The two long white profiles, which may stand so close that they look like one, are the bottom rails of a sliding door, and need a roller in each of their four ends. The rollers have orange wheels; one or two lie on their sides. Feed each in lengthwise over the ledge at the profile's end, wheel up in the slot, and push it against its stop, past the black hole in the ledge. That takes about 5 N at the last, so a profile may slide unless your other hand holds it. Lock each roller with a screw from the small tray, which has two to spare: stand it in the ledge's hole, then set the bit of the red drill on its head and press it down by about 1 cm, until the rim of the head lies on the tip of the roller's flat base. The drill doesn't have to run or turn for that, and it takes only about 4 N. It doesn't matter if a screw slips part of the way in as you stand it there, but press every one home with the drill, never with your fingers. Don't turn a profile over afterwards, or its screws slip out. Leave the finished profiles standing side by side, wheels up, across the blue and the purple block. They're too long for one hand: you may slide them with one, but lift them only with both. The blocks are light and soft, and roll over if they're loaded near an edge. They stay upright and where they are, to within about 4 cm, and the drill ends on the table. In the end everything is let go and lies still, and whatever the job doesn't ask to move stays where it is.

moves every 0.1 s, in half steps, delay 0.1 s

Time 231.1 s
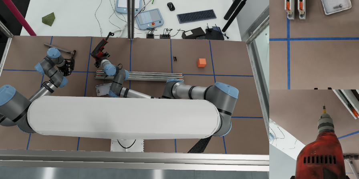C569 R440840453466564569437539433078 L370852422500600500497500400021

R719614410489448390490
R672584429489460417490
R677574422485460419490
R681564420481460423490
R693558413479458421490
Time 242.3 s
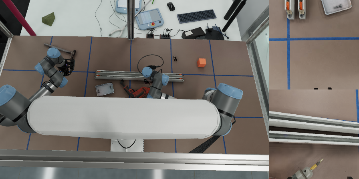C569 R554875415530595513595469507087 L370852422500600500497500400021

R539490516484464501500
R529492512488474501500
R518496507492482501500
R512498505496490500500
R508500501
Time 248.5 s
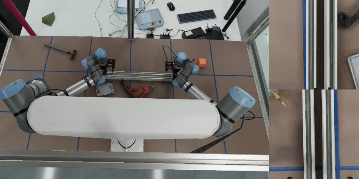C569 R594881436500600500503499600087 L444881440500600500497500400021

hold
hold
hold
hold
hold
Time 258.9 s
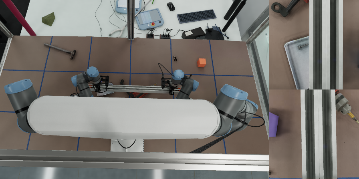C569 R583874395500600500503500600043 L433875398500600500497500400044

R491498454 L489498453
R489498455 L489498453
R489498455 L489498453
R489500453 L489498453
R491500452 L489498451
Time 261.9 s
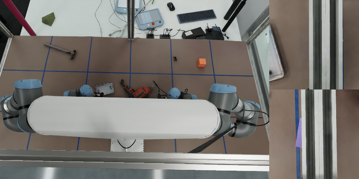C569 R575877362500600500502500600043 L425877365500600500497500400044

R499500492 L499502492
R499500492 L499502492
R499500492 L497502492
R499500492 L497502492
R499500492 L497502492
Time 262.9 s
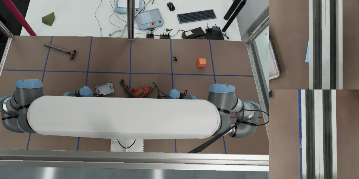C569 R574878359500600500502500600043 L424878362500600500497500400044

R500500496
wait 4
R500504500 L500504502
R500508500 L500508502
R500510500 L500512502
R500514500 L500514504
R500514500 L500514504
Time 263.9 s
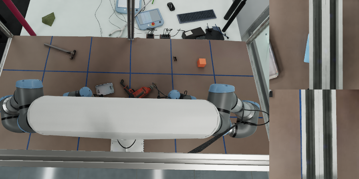C569 R574879359500600500502500600043 L424879362500600500497500400044

R500514500 L500514502
R500512500 L500514502
R500512500 L500512502
R500512500 L500512502
R500510500 L500510502
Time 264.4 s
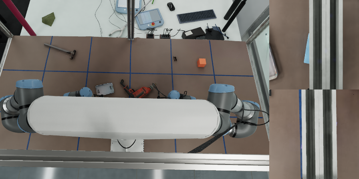C569 R574880358500600500502500600043 L424880362500600500497500400044

R500510500 L500510502
R500510500 L500510502
R500510500 L500510502
R500510500 L500510502
R500508500 L498508502
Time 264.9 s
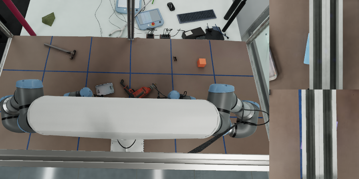C569 R574881358500600501502499600043 L424881362500600500497500400044

R500508500 L498508502
R500510500 L498510502
R500510502 L498510502
R500510502 L498510500
R500510502 L498510500
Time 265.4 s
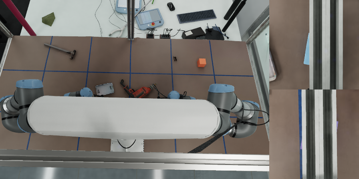C569 R574882358500600501502499600043 L424882362500600500497500400044

R500508500 L500508500
R500506500 L500506500
L498504500
L498504502
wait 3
R500502500500502500532 L500502502500500500532
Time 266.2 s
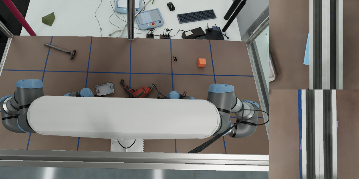C569 R574883358500600501502500600043 L424883362500600500497500400044

R500502500500502500532 L500502502500500500532
R500502500500502500532 L500500500500500500532
R500500500500500500532 L500500500500500500532
R500500500500500500531 L500500500500500500524
R500498500500500500515 L500500500500500500508
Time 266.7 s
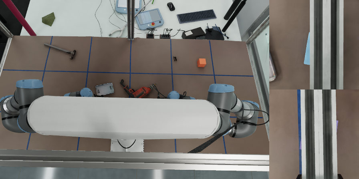C569 R574883358500600500503500600067 L424883362500600500497500400071

R500486500 L500488500
R500474500 L500476500
R498462500 L500464500
R500454500 L502454498
R500462500 L500460498
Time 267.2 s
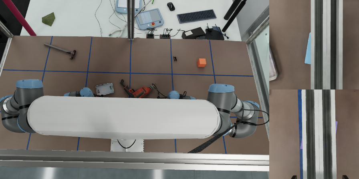C569 R574881358500600500503500600075 L424881363500600500497500400075

R500460500 L500460498
R500458500 L500458498
R500454500 L500456498
R500450500 L500452498
R502448500 L500450498
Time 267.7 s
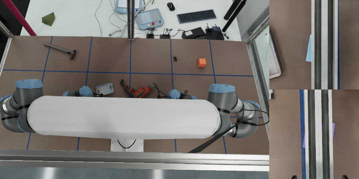C569 R574875358500600500503500600075 L424875363500600500497500400075

R502452500 L500454498
R502452500 L500452498
R500452500 L500452498
R500450500 L500450498
R500454500 L502454498
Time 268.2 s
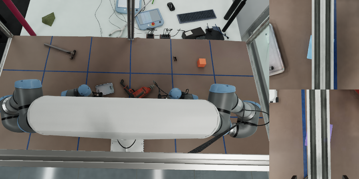C569 R574869358500600500503500600075 L424868363500600500497500400075

R500464502 L502464498
R498474502 L502476498
R498484502 L502486498
R498490500 L500492498
R498494500 L500494498
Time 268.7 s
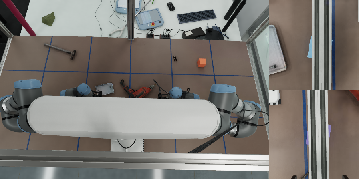C569 R574864358500600500503500600075 L424864362500600500497500400075

R500496500
R500496500
R500496500
R500496500
hold
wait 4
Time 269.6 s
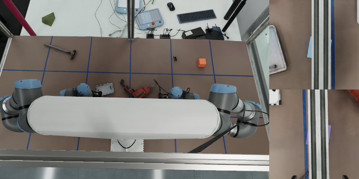C569 R574863358500600500503500600075 L424863362500600500497500400075

hold
hold
hold
hold
hold
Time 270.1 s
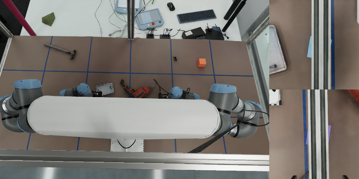C569 R574863358500600500503500600075 L424863362500600500497500400075

hold
hold
hold
hold
hold
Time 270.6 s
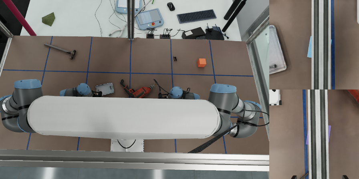C569 R574863358500600500503500600075 L424863362500600500497500400075

done
